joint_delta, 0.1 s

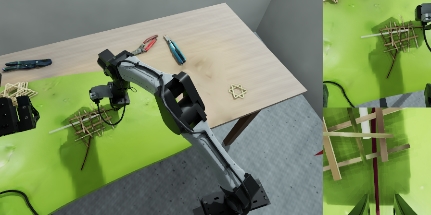R joints 29 150 131 -63 -18 -62, 440 78 15, -3 34 -94, 100 4 -2, 26. L joints 13 77 98 -84 7 11, 275 273 315, 46 0 -89, 0 -100 1, 98. Camera 0 8 717, 48 -13 -87, -26 -96 0

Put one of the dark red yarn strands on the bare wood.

R506500491503504505499 L500500500500500500501
